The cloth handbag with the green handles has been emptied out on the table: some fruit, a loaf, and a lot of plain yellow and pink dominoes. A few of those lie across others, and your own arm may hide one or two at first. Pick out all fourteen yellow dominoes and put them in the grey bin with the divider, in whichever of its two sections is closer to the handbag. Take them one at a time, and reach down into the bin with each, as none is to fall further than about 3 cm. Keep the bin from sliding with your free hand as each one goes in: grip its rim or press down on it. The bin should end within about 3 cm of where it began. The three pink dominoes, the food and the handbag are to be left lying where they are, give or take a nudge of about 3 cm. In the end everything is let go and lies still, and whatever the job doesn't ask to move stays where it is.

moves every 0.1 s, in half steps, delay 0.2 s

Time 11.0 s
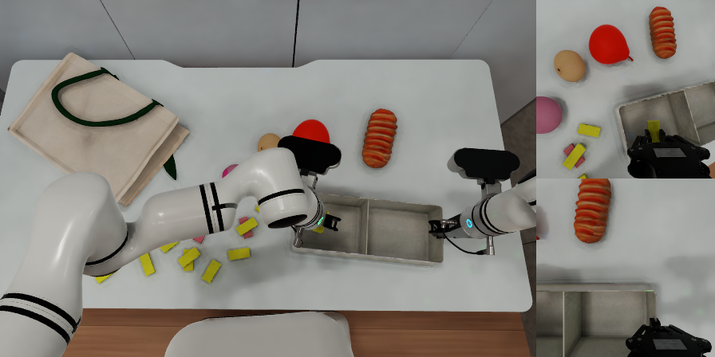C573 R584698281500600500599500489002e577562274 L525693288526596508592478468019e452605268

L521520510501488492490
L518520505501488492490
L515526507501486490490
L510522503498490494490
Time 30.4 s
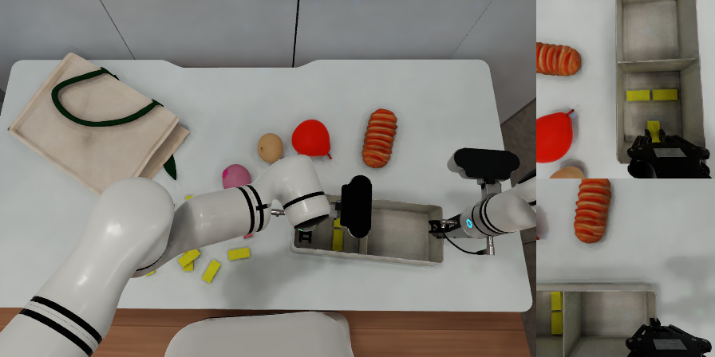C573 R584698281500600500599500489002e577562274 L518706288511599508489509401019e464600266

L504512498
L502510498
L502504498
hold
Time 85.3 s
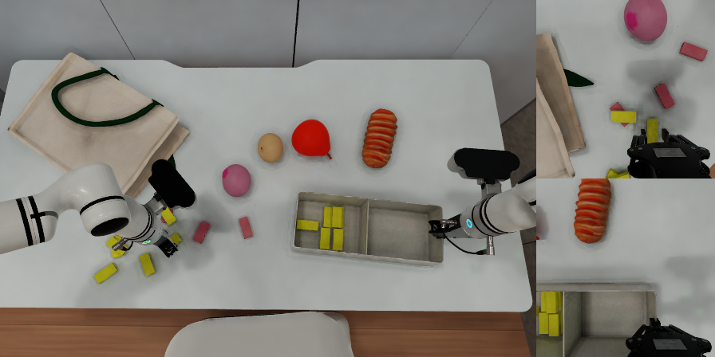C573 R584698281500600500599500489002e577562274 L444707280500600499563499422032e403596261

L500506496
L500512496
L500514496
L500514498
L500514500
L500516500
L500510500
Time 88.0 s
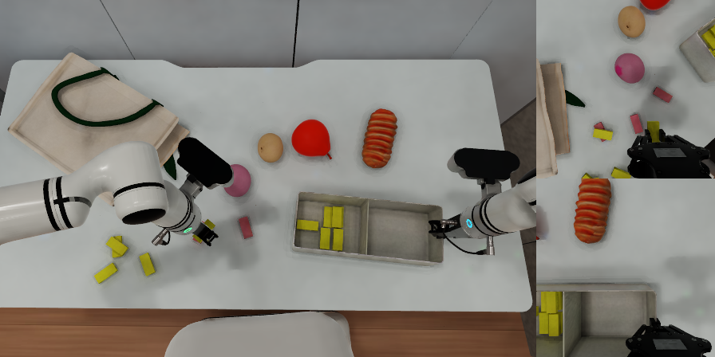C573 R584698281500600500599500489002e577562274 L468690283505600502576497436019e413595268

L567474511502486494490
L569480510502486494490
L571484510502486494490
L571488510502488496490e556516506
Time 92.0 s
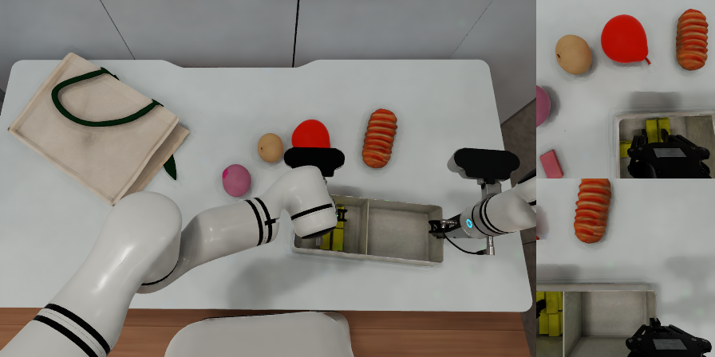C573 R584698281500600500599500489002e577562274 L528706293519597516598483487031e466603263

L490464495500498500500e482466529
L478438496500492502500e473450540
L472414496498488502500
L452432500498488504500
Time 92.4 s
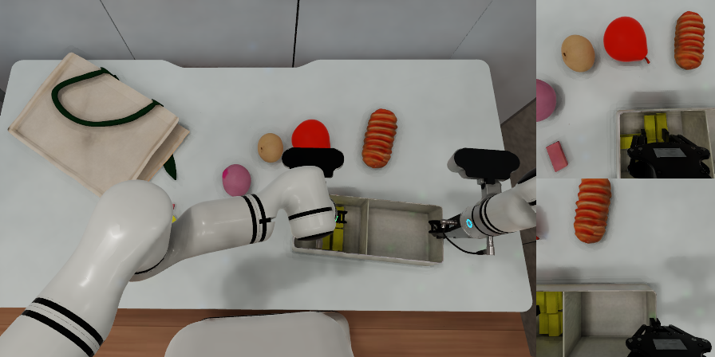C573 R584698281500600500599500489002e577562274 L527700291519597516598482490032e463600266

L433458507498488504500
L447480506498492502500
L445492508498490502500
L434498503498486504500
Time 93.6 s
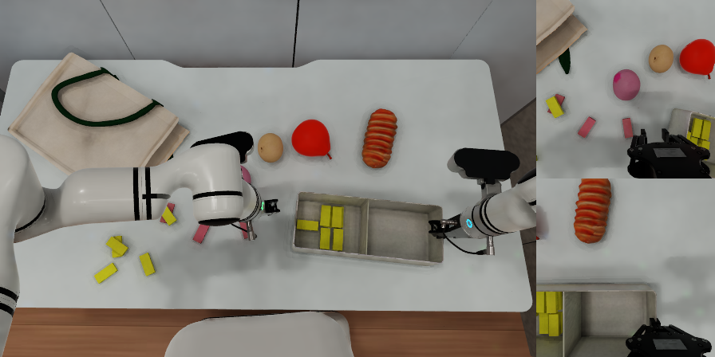C573 R584698281500600500599500489002e577562274 L492691291511599513598487517032e433592274

L423518504496484504500
L424518502496486502500
L423518504494486504500
L422518502494484504500
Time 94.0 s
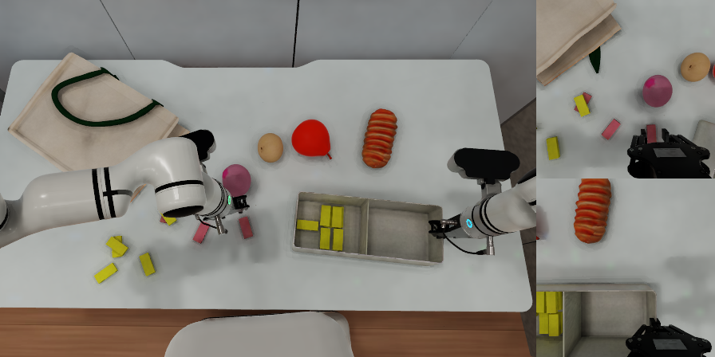C573 R584698281500600500599500489002e577562274 L477694293508599510595490528032e422594271

L423518504496484502500e452510474
L422518502496484504500e454512472
L426518500494484504500
L432518501494486504500
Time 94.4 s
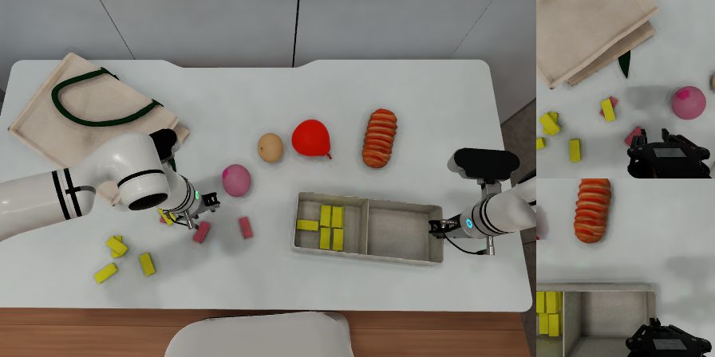C573 R584698281500600500599500489002e577562274 L461698294505600507592492539032e412595267

L458512501498490502500
L466510501498490502500
L466510501496488502500
L470508500496490502500
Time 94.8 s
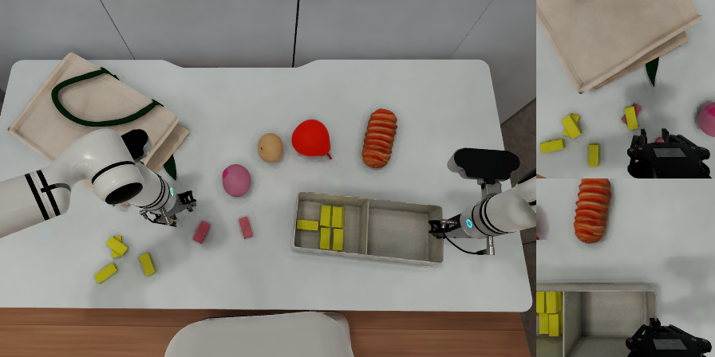C573 R584698281500600500599500489002e577562274 L452700294503600505589495545032e408596264

L478506498498490502500
L478508500498490502500
L478508500496490502500
L484506499496490500500
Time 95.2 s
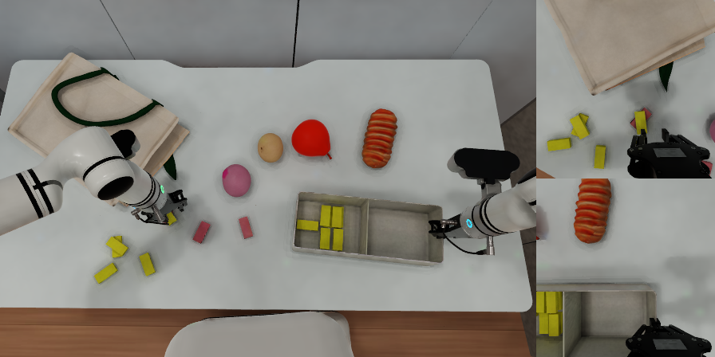C573 R584698281500600500599500489002e577562274 L446702295501600503585497552032e406596263

L486506499496490500500
L486508497496490502500
L490510497498492502500
L498514496
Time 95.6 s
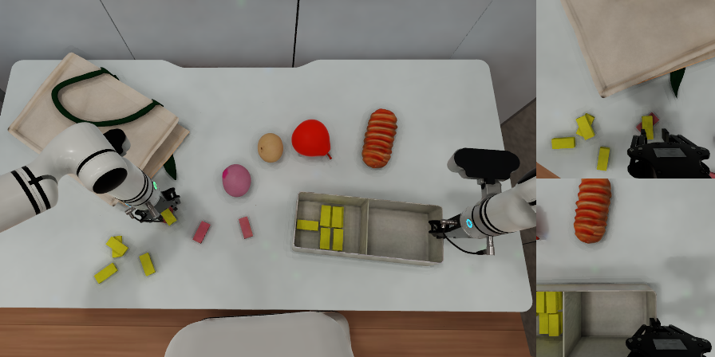C573 R584698281500600500599500489002e577562274 L443703295501600501582499558032e406597263

L498510496
L498506496
L498502498
hold
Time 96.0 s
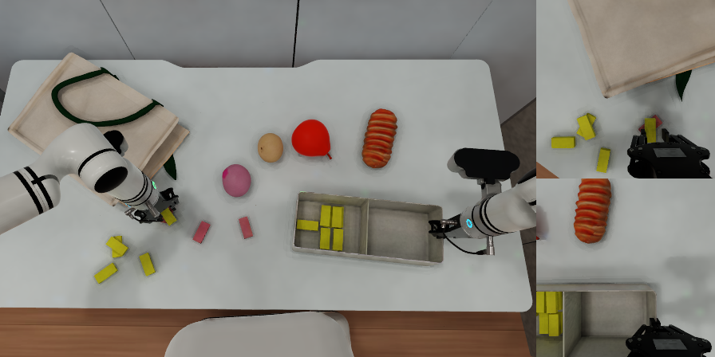C573 R584698281500600500599500489002e577562274 L442704295500600501580499560032e407598262

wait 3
L500508498
L500514498
L500514498
L500512498
L500514500
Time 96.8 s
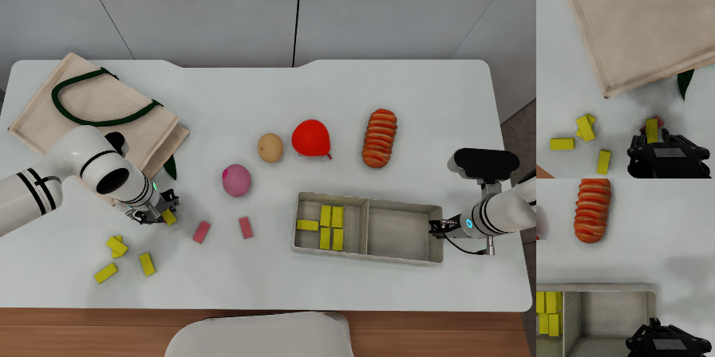C573 R584698281500600500599500489002e577562274 L442706295500600500580500560032e407598262

L500516500
L500510500
hold
hold
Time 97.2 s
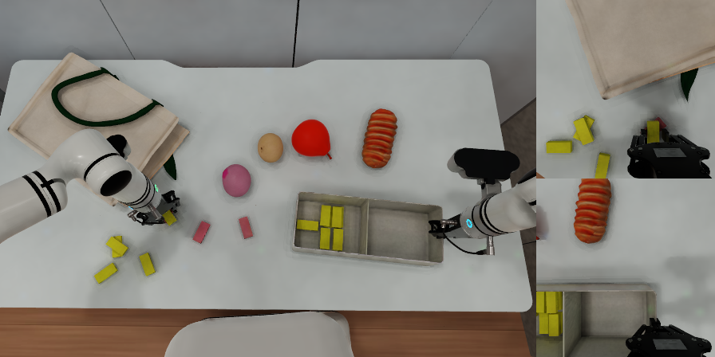C573 R584698281500600500599500489002e577562274 L442709295500600500580500560032e408600262

hold
L500500500498500500468
L500500500498500500468
L502498500500500500481
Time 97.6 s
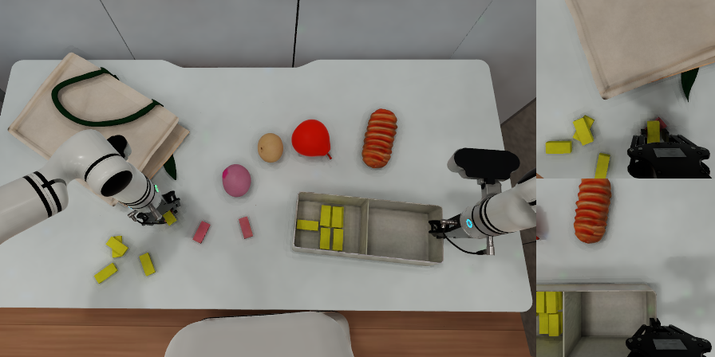C573 R584698281500600500599500489002e577562274 L442709295500600500580500560020e408600262

L504498500500500500482
L504480500500502500482
L508464499500502500482
L530448498502508498490
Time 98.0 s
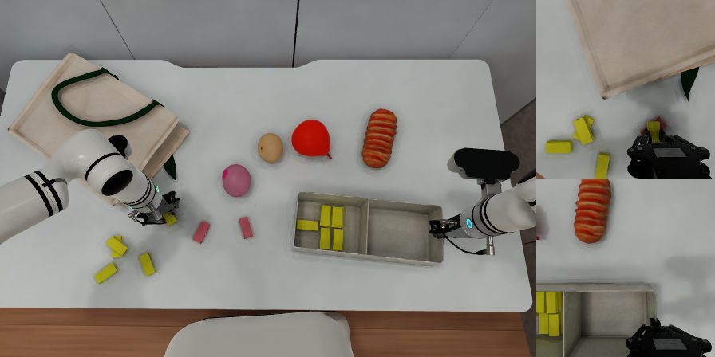C573 R584698281500600500599500489002e577562274 L442708294500600500580500560019e408600262

L551440494500512496490
L575436494500514496490
L583436491502516496490
L583444491502518496490
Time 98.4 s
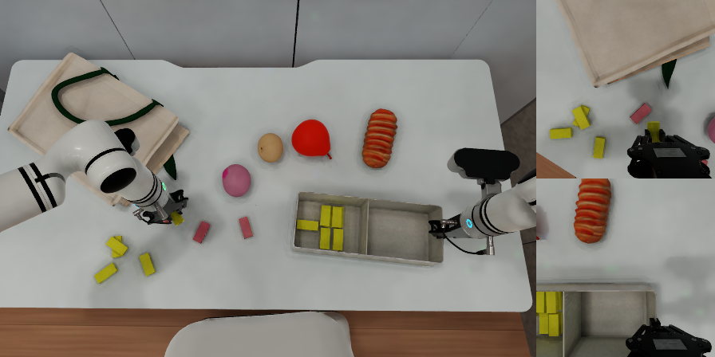C573 R584698281500600500599500489002e577562274 L450698293502600500583499555019e408595265

L569456489500516496490
L565466489500516496490e531502514
L565470489500516496490e533506513
L567476487500516496490
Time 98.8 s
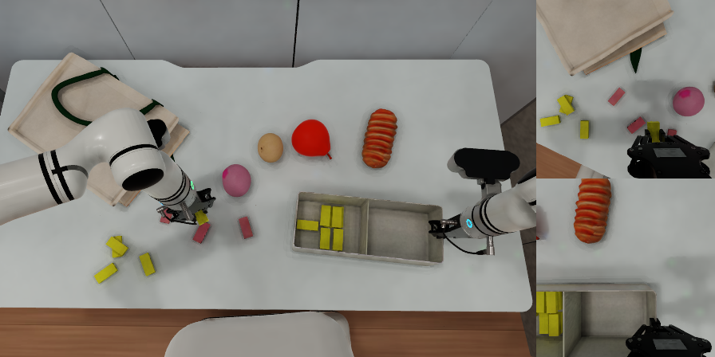C573 R584698281500600500599500489002e577562274 L467687291505600500589495545019e416591270

L569476487500516496490
L571482486500516494490
L569486487500516494490
L569494487500516496490
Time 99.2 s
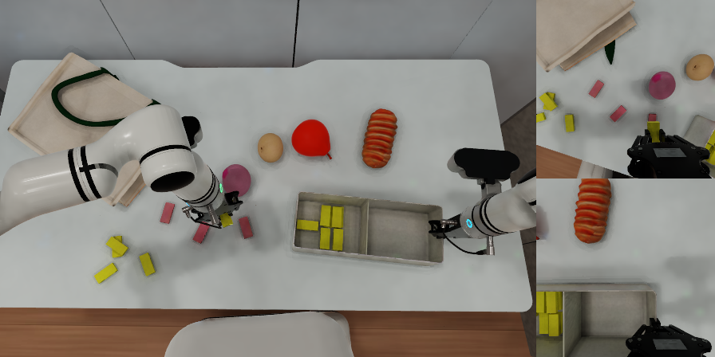C573 R584698281500600500599500489002e577562274 L478683289508600500593493536019e422592272

L573498488500516496490
L573504486500516496490
L571508486500516496490
L571514486500516496490
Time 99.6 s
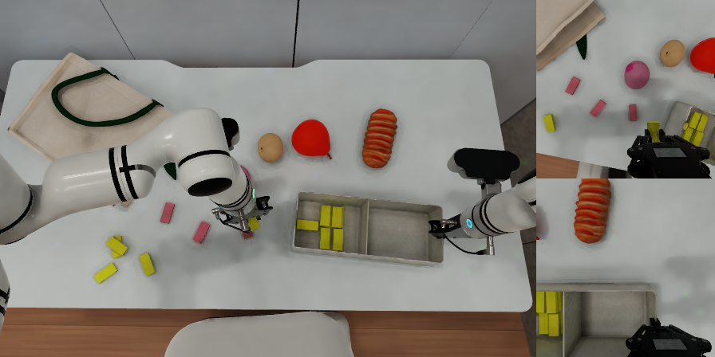C573 R584698281500600500599500489002e577562274 L494682287511599500596489525019e434593274

L569520487500516496490e555524490
L567524487500516496490e555526488
L566528483500516496490
L566530483500516494490
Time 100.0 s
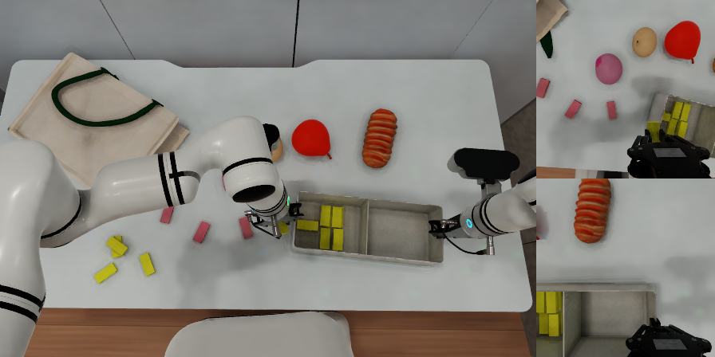C573 R584698281500600500599500489002e577562274 L506685285513599499598487515019e443595273

L565532485500516494490
L557534486500516496490
L551532486500514496490
L531520488500508498490
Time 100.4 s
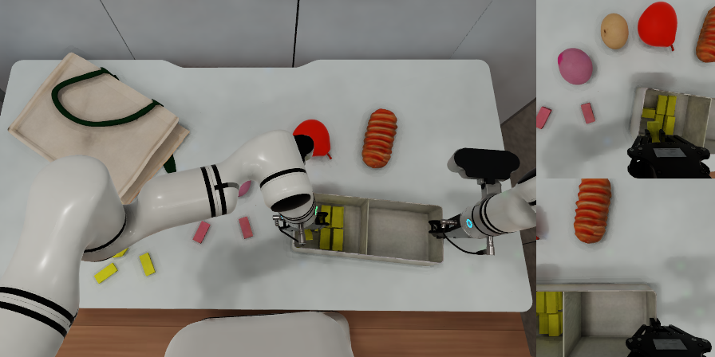C573 R584698281500600500599500489002e577562274 L518692283517599498599483504019e453599270

L523520490500510498490
L523524494500512496490e523498492
L517518491498508498490e518494495
L512514497500506498490
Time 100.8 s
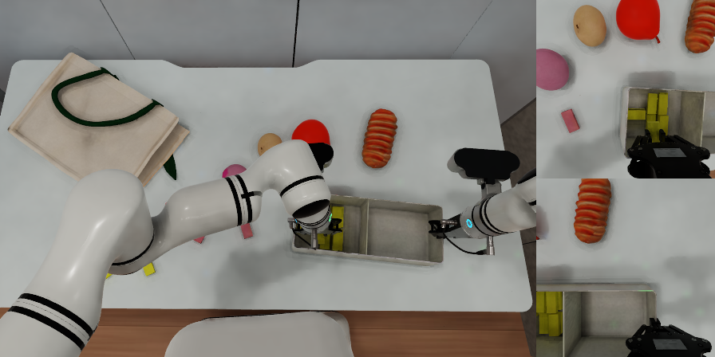C573 R584698281500600500599500489002e577562274 L524697282518598497598482496019e460601267

L510518499500508498490
L506518494500508498490
L506514494
L504514496
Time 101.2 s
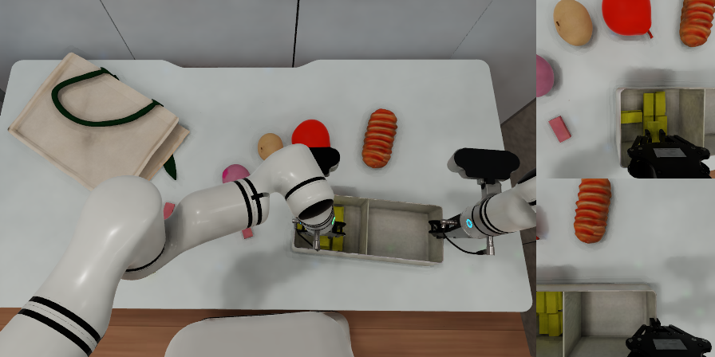C573 R584698281500600500599500489002e577562274 L526700281520598496597480490019e463601266

L502514498
L504512496e512494499
L504512496e512492499
L504506502
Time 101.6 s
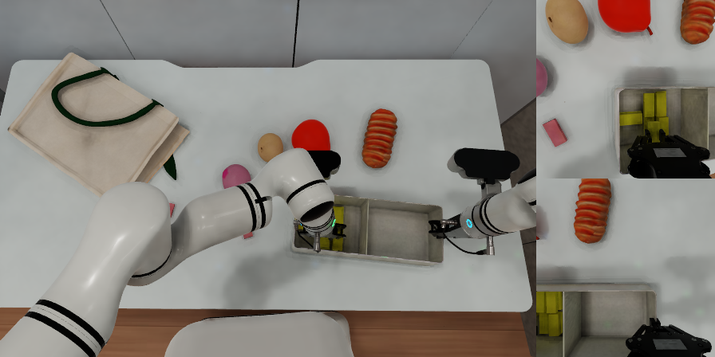C573 R584698281500600500599500489002e577562274 L527704281520598496597480490019e465602265

hold
hold
hold
hold
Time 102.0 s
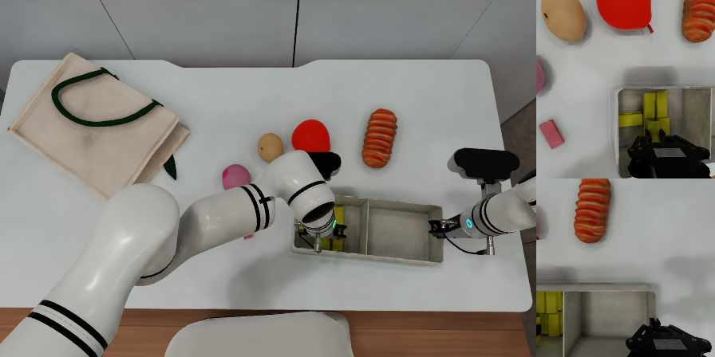C573 R584698281500600500599500489002e577562274 L527704281520598496597480490019e466601265

L500500498500500500514
L500500498500500500514
L498498500500500500512
L498496502
L492480503
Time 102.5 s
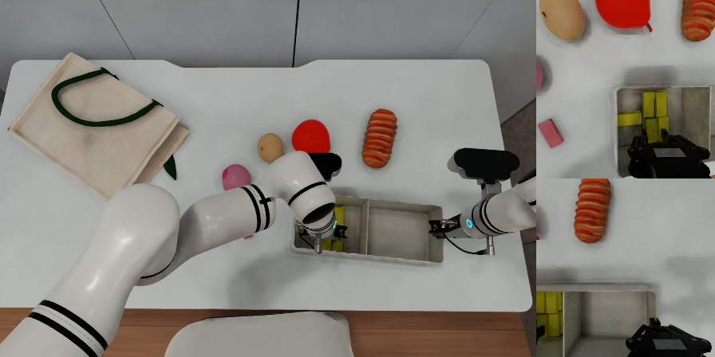C573 R584698281500600500599500489002e577562274 L528704281520598496597479489030e466601265

L488464503
L465442505500496502500e455452541
L447426506500492504500e440438547
L437436509502490504500
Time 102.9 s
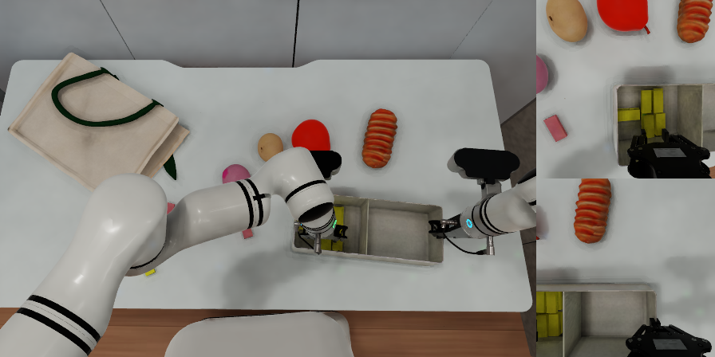C573 R584698281500600500599500489002e577562274 L525698279520598495597480491032e460597269

L431456509504490504500
L447478506502494504500
L448488504502494504500
L436492495500492504500
